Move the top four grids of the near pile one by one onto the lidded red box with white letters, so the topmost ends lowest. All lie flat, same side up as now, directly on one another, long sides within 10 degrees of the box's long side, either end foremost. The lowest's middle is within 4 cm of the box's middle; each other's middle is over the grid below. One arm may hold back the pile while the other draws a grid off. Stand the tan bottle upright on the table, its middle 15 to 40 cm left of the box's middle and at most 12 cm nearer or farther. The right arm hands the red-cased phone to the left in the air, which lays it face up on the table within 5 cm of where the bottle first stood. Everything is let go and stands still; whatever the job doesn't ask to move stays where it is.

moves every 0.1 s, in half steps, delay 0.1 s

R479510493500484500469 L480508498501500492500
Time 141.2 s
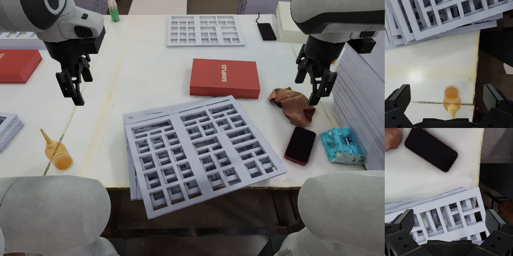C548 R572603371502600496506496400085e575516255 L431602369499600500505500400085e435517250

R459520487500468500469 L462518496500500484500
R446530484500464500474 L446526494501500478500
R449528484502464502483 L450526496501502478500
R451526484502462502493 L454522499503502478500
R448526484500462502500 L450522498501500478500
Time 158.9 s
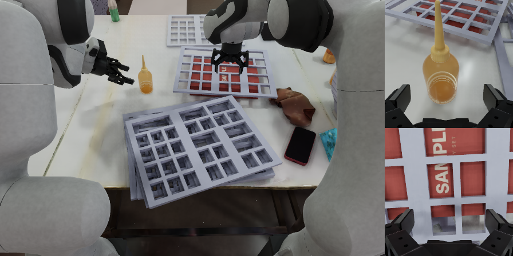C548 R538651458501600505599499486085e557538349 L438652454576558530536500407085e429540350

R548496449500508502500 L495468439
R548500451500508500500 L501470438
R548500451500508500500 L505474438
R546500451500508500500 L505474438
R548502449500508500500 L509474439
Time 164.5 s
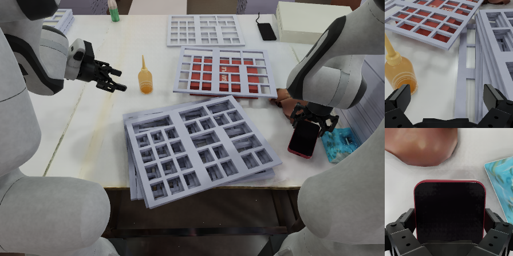C548 R603666393500600500587500450077e579516323 L438640430576558530536500407085e429522331

R491422495500508500490 L514498487498500502500
R483432490500516500490 L525496475497502506500
R477440493500514500490 L530494467497502508500
R461454491500516500490 L535492462497502510500
R447470486498518500490 L540494454497504510500
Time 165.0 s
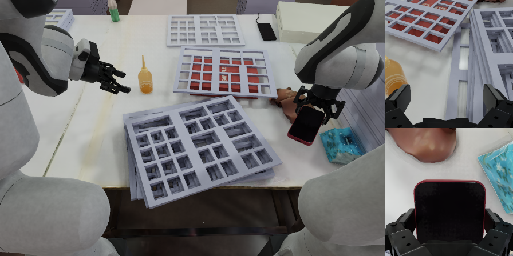C548 R599648393500600500581501442077e579511306 L443639425575560528535500406085e430520327

R431488484498518498490 L546494449497504510500
R429492486500518500490 L546490451499504510500
R435494486500518500490 L542492450497504512500
R435496484500518500490 L544492451497502512500
R431496486500518500490 L546492451497502512500
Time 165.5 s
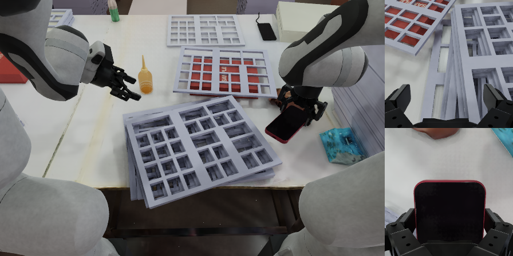C548 R582646389500600499570500428077e577509299 L454637413571567523531500405085e433514315

R431496484502518500490 L544492451497504512500
R433494486502520500490 L542492450497504512500
R433494486502520500490 L542492452497504510500
R431496486500518500490 L544494449499504510500
R431496486500518500490 L544494451497504512500
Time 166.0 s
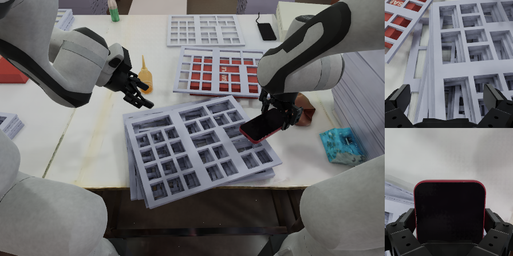C548 R564645386500600500556500417077e574509296 L466635401565573519528500404085e434510302

R433496486500518500490 L544490451497502512500
R433494486500518500490 L544490451497502512500
R433494484500518500490 L542492450499502510500
R433494486500518500490 L542494450499504512500
R433494486500520500490 L542492452497504512500
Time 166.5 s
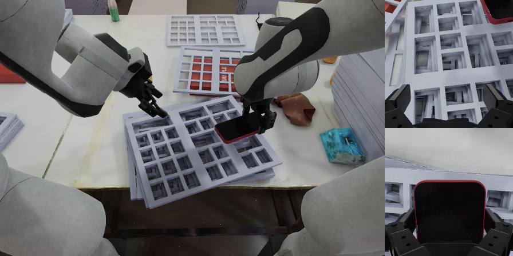C548 R546645382500600500541500409077e572509295 L478633389559579515524500403085e434509291

R433494488500520500490 L542492452497504512500
R460496493500510500490 L523494472499502506500
R466498494500508500490 L519496476499500506500
R466498494500512500490 L519496474499502506500
R455498493500510500490 L528494469499502508500
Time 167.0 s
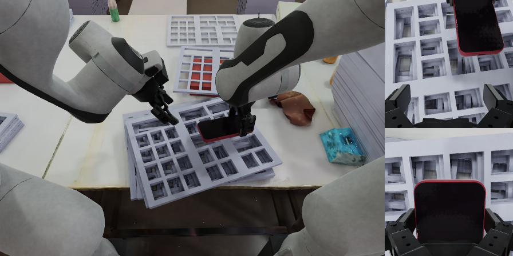C548 R533644379500600500528500404077e569509295 L487632380554583511522499402085e434509283

R470496497 L514496482
R486496498500504500490 L508500487
R484496498500506500490 L510500487500502504500
R476498495 L514496483
R480498498 L512496487
